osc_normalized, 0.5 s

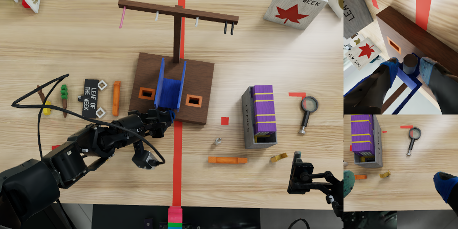R 193 -274 204, 64 -2 -77, -3 -100 0, 95. L 300 19 55, 41 -68 -61, 11 70 -70, 27. Camera 132 7 822, 22 0 -98, 1 -100 0

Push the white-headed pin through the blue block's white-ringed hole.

[0.000, 0.000, 0.000, 0.000, 0.000, 0.000, -1.00, -0.133, 0.129, 0.135, -0.012, 0.123, 0.145, 0.40]
